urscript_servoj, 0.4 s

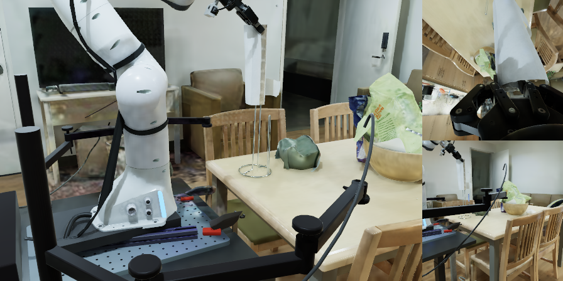R joints -23 -35 52 -127 -8 134 53, 493 258 530, 65 -23 -72, 33 94 0, 43. Camera -256 -889 571, 42 85 -31, 90 -44 0
servoj([-0.4032, -0.6122, 0.9066, -2.2151, -0.1314, 2.3396, 0.9284])
rq_move(130)

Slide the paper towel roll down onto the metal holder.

servoj([-0.4560, -0.6190, 1.0091, -2.3758, -0.1465, 2.5275, 1.0378])
rq_move(245)
